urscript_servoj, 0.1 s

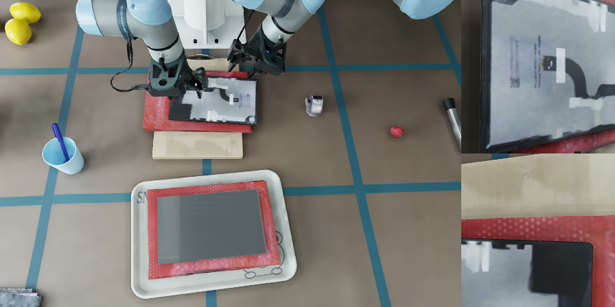R joints 21 -58 100 -81 105 82, 329 -59 42, 2 15 -99, -10 -98 -16, 81. L joints -17 -132 -99 70 -253 100, 248 98 43, -4 -42 -90, -9 -90 43, 61. Camera 850 2 799, -41 7 -91, 6 100 5
servoj([0.3640, -1.0153, 1.7438, -1.4096, 1.8276, 1.4336]) # right
rq_move(21) # right
servoj([-0.2883, -2.3031, -1.7201, 1.2259, -4.4171, 1.7415]) # left
rq_move(79) # left

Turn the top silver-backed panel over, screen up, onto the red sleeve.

servoj([0.3634, -1.0116, 1.7413, -1.4111, 1.8273, 1.4345]) # right
rq_move(22) # right
servoj([-0.2931, -2.2850, -1.7347, 1.2229, -4.4128, 1.7432]) # left
rq_move(80) # left
